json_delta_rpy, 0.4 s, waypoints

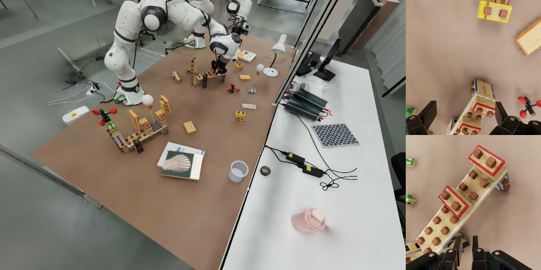R 465 -82 142, -36 25 -90, 93 9 -35, 19. L 463 190 207, -7 -35 -93, 97 -24 2, 83. Camera 865 -1173 860, -23 55 -80, 89 46 6

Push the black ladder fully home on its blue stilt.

{"right": {"position": {"x": -18.8, "y": -56.6, "z": -37.1}, "rotation": {"roll": 23.8, "pitch": 0.4, "yaw": 20.3}, "grip": 0.21}, "left": {"position": {"x": -38.6, "y": -117.5, "z": 0.0}, "rotation": {"roll": 9.0, "pitch": -4.5, "yaw": -10.6}}}
